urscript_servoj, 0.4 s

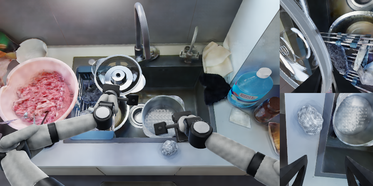R joints -70 80 -77 -141 0 41 -61, 316 -173 333, 4 6 -100, 98 16 5, 56. L joints -58 44 -73 -120 -18 62 -41, 484 100 302, 53 1 -85, -84 11 -53, 12. Camera 46 -44 1287, 41 3 -91, 2 -100 -2
servoj([-1.2252, 1.3883, -1.3519, -2.4601, 0.0074, 0.7207, -1.0663]) # right
rq_move(96) # right
servoj([-1.0121, 0.7724, -1.2826, -2.1004, -0.3203, 1.0758, -0.7137]) # left
rq_move(220) # left

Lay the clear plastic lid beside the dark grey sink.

servoj([-1.2818, 1.5385, -1.4175, -2.4163, -0.1244, 0.1861, -0.8951]) # right
rq_move(141) # right
servoj([-1.0911, 1.0311, -1.4156, -2.2886, -0.4315, 0.6207, -0.6558]) # left
rq_move(255) # left
